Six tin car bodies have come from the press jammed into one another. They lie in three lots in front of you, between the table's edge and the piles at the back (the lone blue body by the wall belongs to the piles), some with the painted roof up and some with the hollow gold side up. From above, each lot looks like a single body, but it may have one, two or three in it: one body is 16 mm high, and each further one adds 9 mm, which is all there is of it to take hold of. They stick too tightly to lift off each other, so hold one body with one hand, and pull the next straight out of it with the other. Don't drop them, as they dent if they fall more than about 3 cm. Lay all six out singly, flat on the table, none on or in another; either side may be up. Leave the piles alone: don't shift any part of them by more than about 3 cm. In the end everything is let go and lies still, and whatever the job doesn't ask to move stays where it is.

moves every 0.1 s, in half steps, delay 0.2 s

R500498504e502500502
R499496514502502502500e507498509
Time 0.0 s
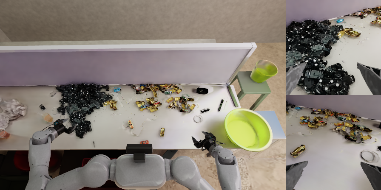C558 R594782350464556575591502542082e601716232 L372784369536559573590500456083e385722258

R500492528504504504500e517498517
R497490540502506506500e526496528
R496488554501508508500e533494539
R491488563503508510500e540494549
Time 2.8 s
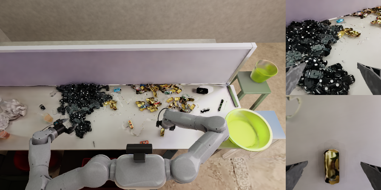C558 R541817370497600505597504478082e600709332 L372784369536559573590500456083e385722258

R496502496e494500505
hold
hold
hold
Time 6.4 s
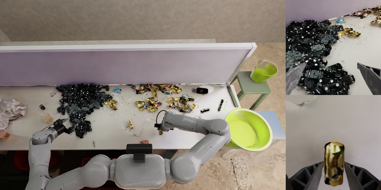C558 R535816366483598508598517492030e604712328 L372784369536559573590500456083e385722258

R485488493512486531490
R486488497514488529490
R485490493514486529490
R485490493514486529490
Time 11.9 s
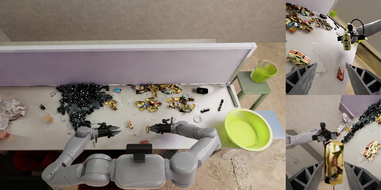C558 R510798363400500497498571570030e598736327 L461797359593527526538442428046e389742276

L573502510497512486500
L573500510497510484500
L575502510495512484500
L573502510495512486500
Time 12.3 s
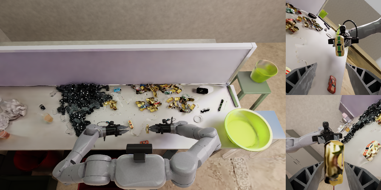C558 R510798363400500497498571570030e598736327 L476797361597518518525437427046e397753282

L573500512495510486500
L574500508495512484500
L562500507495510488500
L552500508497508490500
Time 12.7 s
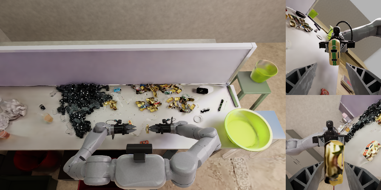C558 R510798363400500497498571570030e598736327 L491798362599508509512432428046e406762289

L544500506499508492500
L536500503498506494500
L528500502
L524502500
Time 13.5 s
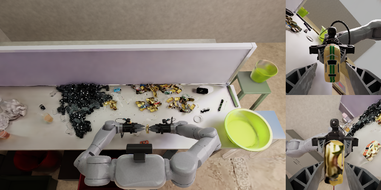C558 R510798363400500497498571570030e598736327 L505798364600500503502430429046e416767296

L516500499
L514500499
L512500499
L510500499
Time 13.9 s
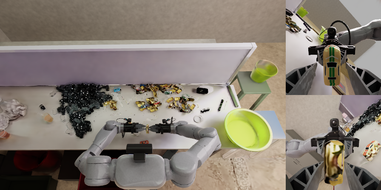C558 R510798363400500497498571570030e598736327 L507798364600500503502430429046e417768296

L508500499
L504500500
hold
hold
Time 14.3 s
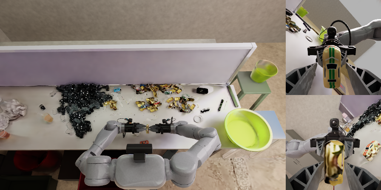C558 R510798363400500497498571570030e598736327 L508798364600500503502430429046e417768296

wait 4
L500500500500500500460
L500500500500500500460
L500500500500500500469
L500500500500500500472
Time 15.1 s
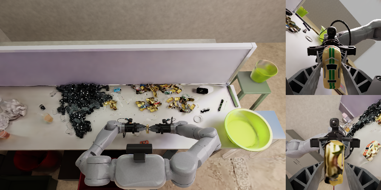C558 R510798363400500497498571570030e598736327 L508798364600500502502430429030e417768296

L500500500500500500472
L500500500500500500472
R504500500 L498500500
R506500500 L496500500
R508500499 L492500499
R512500501 L488500499
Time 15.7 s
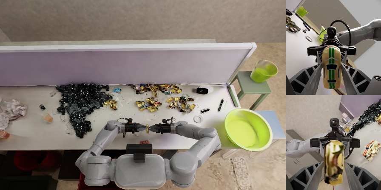C558 R510798363400500497498571570030e598736327 L508798364600500502502430429029e417768296

R510500501 L490500501
R510500501 L490500501
R510500499 L490500501
R510502499 L490500501
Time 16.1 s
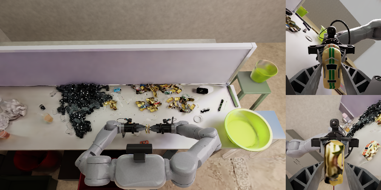C558 R511798364400500497498571570030e598736326 L507798363600500502502430429029e417768296

R506502498 L492500501
R504502498 L496498500
R504502498 L496498500
hold
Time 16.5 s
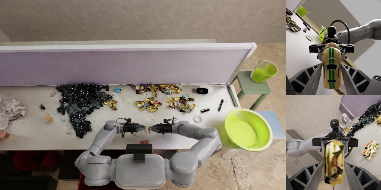C558 R512798364400500497498571570030e598735326 L506798363600501502502429429029e416768296

hold
hold
hold
hold
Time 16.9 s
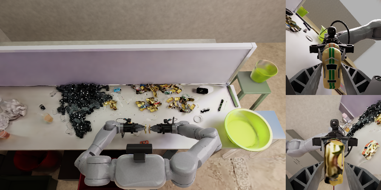C558 R513798363400500497498571570030e599735326 L506798363600501502502429429029e416767296

R508502501501500488490 L492502499503504510490
R516504501502500476490 L484506499508508523490
R524500504502500470490 L480508498514512529490
R524502504503500468490 L480510496514514531490
R524502506503500466490 L480512498513514533490
R522504506503500466490 L480514498513514533490
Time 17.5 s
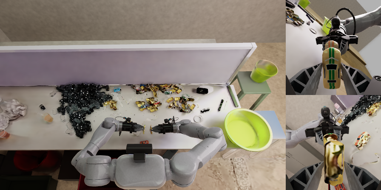C558 R516801363402518497511570570030e603728324 L503800363599517497508435425029e412764298

R522504506505500466490 L480514496513514533490
R522506504505500466490 L480516496513514533490
R520506504503500468490 L482516497513514533490
R518506503503500468490 L482516497513514533490
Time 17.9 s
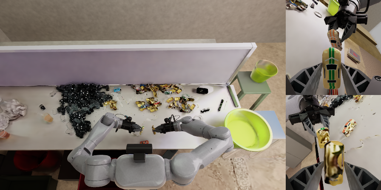C558 R521804363410543497529564571030e608719321 L498803362591541490515445418029e407759302

R516508503503500466490 L484516497513516533490
R516508503503500466490 L484516499513514533490
R516510503503498468490 L486516499513514533490
R514512503503498468490 L486518497513514533490
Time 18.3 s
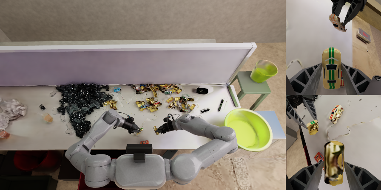C558 R526807363424565498545555571030e610714319 L494808361577563486519457412029e405755306

R512514501503498466490 L486518497513516533490
R508512501503498466490 L486518497514516531490
R508512501503498468490 L490518497514514531490
R508514501503496468490 L492520497513514533490
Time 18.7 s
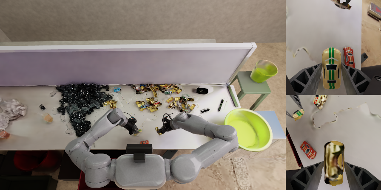C558 R530811364443582498557541571030e609710321 L491812361557581486519471406029e405751311

R508516501503496466490 L494518498514516531490
R504516500503498466490 L494518498512516531490
R496508500501498482490 L498510498507510519490
R496508500501496484490 L500510498507510517490
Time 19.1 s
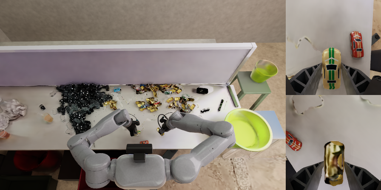C558 R534816364466594499566524571030e606709325 L488817361535593490515484402029e407749317

R504514500500498476490 L494516500510510523490
R498512500502496480490e465488537 L500512498507512517490
R494504500503496490490e476484526 L502504498503504510490e501408564
R500506502501498486490 L498506500505502514490e511364593
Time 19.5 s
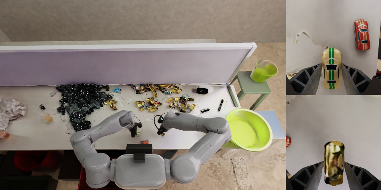C558 R535818363481598499569514571030e601708331 L487819360521597493509491401029e410745323

R500510504501498482490 L477512508512504527490e528360595
R500512502501496482490 L469516510514508531490e546382582
R498508500501498488490e466486527 L471512510510508525490e542422554
R498506502501498492490e470482522 L485506509507506515490
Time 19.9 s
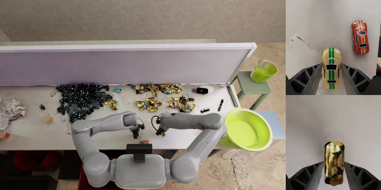C558 R536820363492600500569506572030e596707336 L488821359514599495507494400029e413731334

R501506508502498494490 L496508506503504508490
R500508506502498496490 L498510502502502506490
R500508502 L496510502502502504490
R500508500500500496490e481492513 L496508502504502504490
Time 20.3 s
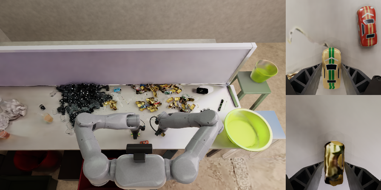C558 R536822364497600500569502572030e591705340 L486823360504600498504498400029e418722341

R500508500e477488514 L498508504504502504490e521476516
R500506504 L498506502502502504490e525470518
R498506504 L493506507502504504490
R498506504 L496508504
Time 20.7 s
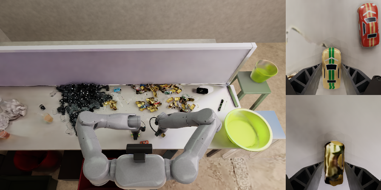C558 R536824363499600499569501572030e589704341 L486825359502600499504499400029e421721342

R498506502 L498508502
R498508502 L500510502e519482512
R498508500e485496509 L498512502e523476514
R498508500e485494509 L493506507
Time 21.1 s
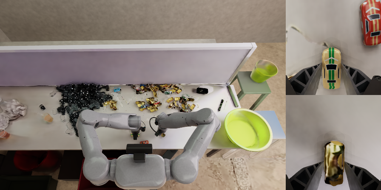C558 R536825364499600500569501572030e588705342 L486826359501600499503499400029e423718344

R500502504502498498517 L496504504502500502518
R498498504502498498517 L500502502502500502518
R498498502500500498514 L500500500500500502514e508492505
hold
